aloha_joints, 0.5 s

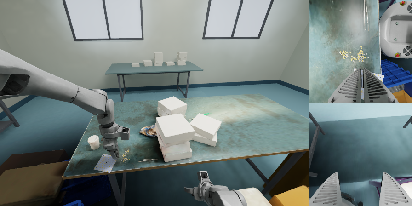R joints -67 0 0 -102 -1 -55 1, 438 -224 -193, 50 1 -87, 1 -100 0, 119. L joints -59 38 142 -96 -50 34 -38, 504 244 33, 0 -1 -100, -100 -3 0, 4. Base. Camera 44 27 655, 86 0 -50, -1 -100 0
[-1.024, 0.662, 2.477, -1.668, -0.869, 0.591, -0.670, 0.04, -1.165, 0.009, -0.003, -1.777, -0.015, -0.962, 0.011, 0.99, 0.000, 0.000, 0.000]

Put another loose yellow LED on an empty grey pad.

[-0.964, 0.592, 2.397, -1.574, -0.972, 0.684, -0.652, 0.03, -1.165, 0.009, -0.003, -1.777, -0.015, -0.962, 0.011, 0.99, 0.000, 0.000, 0.000]
